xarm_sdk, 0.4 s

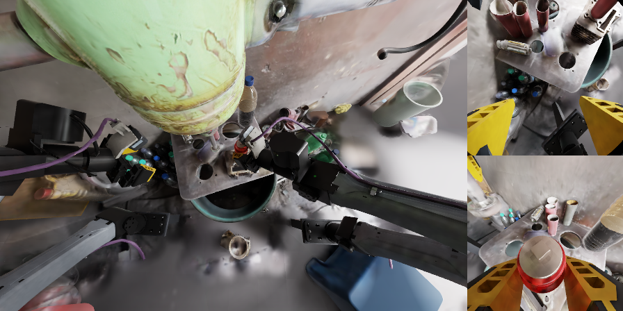R 254 -18 156, 51 73 -46, 82 -57 0, 46. L 194 280 192, 34 -31 -89, -69 -73 0, 93. Camera 64 -13 569, 37 4 -93, 4 -100 -3
right.set_servo_cartesian([254.0, -18.4, 155.6, -179.8, -62.6, 55.1])
right.set_gripper_position(418)
left.set_servo_cartesian([194.2, 280.3, 191.5, -179.7, -27.5, -43.4])
left.set_gripper_position(850)

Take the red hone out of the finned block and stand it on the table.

right.set_servo_cartesian([256.7, -13.6, 211.6, -180.5, -69.5, 55.7])
right.set_gripper_position(232)
left.set_servo_cartesian([173.6, 254.1, 185.6, -180.5, -29.0, -49.2])
